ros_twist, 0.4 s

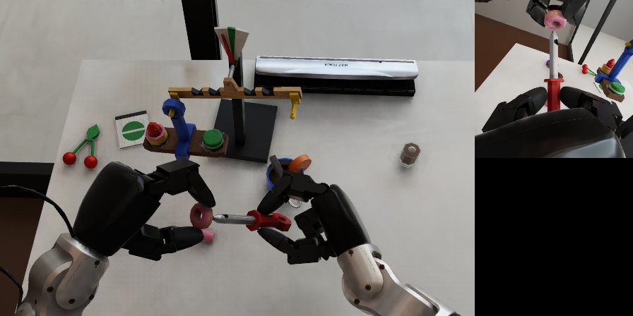R 260 -40 97, 9 96 -26, 95 0 32, 14, tips -12 67 124, -12 90 121, -48 37 56. L 236 31 170, -4 -85 -52, 67 -41 62, 26, tips 22 69 122, 26 103 127, 51 42 48. Camera -3 -26 708, 50 2 -87, -2 -100 -4

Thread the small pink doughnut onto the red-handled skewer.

right_twist: {linear: {x: 0.000, y: 0.000, z: 0.000}, angular: {x: 0.00, y: 0.00, z: 0.00}}
right_gripper: {position: 0.000}
right_thumb: {thumb_x: 0.000, thumb_y: 0.000, thumb_z: 0.000}
right_index: {index_x: 0.000, index_y: 0.000, index_z: 0.000}
right_middle: {middle_x: 0.000, middle_y: 0.000, middle_z: 0.000}
left_twist: {linear: {x: -0.001, y: -0.002, z: 0.000}, angular: {x: 0.00, y: 0.00, z: 0.00}}
left_gripper: {position: 0.020}
left_thumb: {thumb_x: 0.000, thumb_y: 0.000, thumb_z: 0.000}
left_index: {index_x: 0.000, index_y: 0.000, index_z: 0.000}
left_middle: {middle_x: 0.000, middle_y: 0.000, middle_z: 0.000}
